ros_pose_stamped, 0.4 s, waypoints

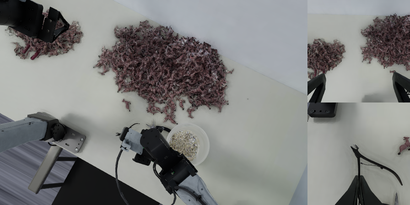R 102 56 54, -5 69 -72, 100 5 -2, 4. L 278 348 314, 47 -2 -88, 0 -100 2, 98. Camera 152 6 753, 13 6 -99, 45 -89 0
right_pose: {position: {x: 0.1020, y: 0.0563, z: 0.0543}, orientation: {x: -0.641, y: -0.669, z: -0.252, w: 0.277}}
right_gripper: {position: 0.0037}
left_pose: {position: {x: 0.2775, y: 0.3482, z: 0.3137}, orientation: {x: 0.971, y: 0.000, z: 0.240, w: 0.011}}
left_gripper: {position: 0.0982}

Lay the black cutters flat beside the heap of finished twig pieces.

right_pose: {position: {x: 0.1321, y: 0.2055, z: 0.0550}, orientation: {x: -0.693, y: -0.613, z: -0.282, w: 0.253}}
right_gripper: {position: 0.0004}
left_pose: {position: {x: 0.2775, y: 0.3481, z: 0.3138}, orientation: {x: 0.971, y: 0.000, z: 0.240, w: 0.011}}
